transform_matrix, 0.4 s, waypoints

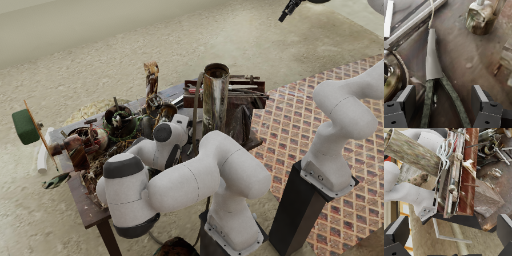R 450 -332 449, -26 81 -52, 65 -25 -72, 85. L 396 165 23, 37 -52 -77, -80 -60 2, 54. Camera -470 640 1150, 59 -34 -73, -50 -86 -1
right matrix: 0.714 0.648 -0.264 0.450 0.528 -0.250 0.812 -0.332 0.460 -0.719 -0.521 0.449; gripper: 0.085
left matrix: 0.476 -0.799 0.367 0.396 -0.610 -0.600 -0.517 0.165 0.633 0.022 -0.773 0.023; gripper: 0.054

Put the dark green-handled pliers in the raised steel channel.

right matrix: 0.715 0.649 -0.261 0.449 0.526 -0.252 0.813 -0.333 0.461 -0.718 -0.521 0.448; gripper: 0.084
left matrix: 0.471 -0.802 0.367 0.395 -0.619 -0.597 -0.510 0.169 0.628 0.013 -0.778 0.024; gripper: 0.014
